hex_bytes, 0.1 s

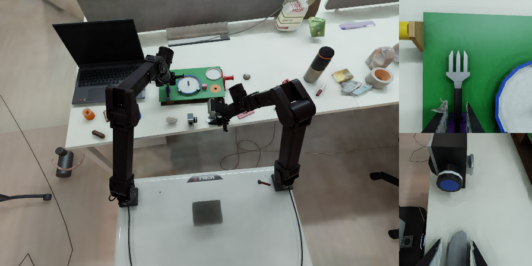R 39 875 522, -77 64 -2, -2 1 100, 29. L -170 824 700, -2 91 41, 100 -2 9, 20. Camera 886, -1 89 46, 100 2 0

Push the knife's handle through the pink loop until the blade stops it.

7FC7FF7FE7F3801805FFF800800800800800800C5C
